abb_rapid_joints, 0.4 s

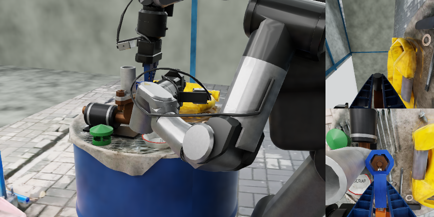R joints -117 -42 100 -81 68 -71 142, 434 -49 152, 10 2 -100, 14 -99 -1, 22. L joints -22 21 -22 -99 -73 -56 77, 340 -97 153, 5 -100 0, 1 0 -100, 15. Camera -121 973 430, 42 -86 -29, -90 -44 0
T_ROB_R: MoveAbsJ [-117.1,-42.3,99.6,-80.6,68.4,-71.2,142.1], vmax, fine, tool0;
T_ROB_R: g_MoveTo 22.0;
T_ROB_L: MoveAbsJ [-21.5,21.1,-21.7,-99.3,-73.0,-56.3,77.2], vmax, fine, tool0;
T_ROB_L: g_MoveTo 15.5;

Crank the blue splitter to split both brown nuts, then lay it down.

T_ROB_R: MoveAbsJ [-117.1,-42.3,99.6,-80.6,68.2,-71.1,142.1], vmax, fine, tool0;
T_ROB_R: g_MoveTo 0.0;
T_ROB_L: MoveAbsJ [-18.3,21.1,-20.0,-93.7,-69.4,-60.8,85.3], vmax, fine, tool0;
T_ROB_L: g_MoveTo 0.0;
